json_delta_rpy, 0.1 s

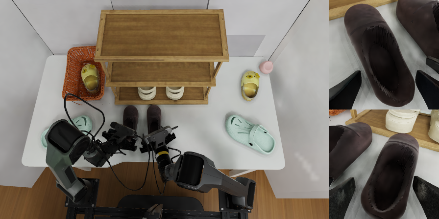R 254 41 31, 80 35 -49, 43 -90 6, 84. L 238 157 31, 56 -32 -76, -41 -91 8, 84. Camera -25 -31 1021, 37 2 -93, 4 -100 -1

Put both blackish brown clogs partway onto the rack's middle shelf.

{"right": {"position": {"x": 0.2, "y": -0.5, "z": 0.3}, "rotation": {"roll": -0.2, "pitch": -0.2, "yaw": -0.1}, "grip": 0.45}, "left": {"position": {"x": -0.2, "y": -0.3, "z": 0.3}, "rotation": {"roll": 0.0, "pitch": -0.1, "yaw": -0.1}, "grip": 0.44}}
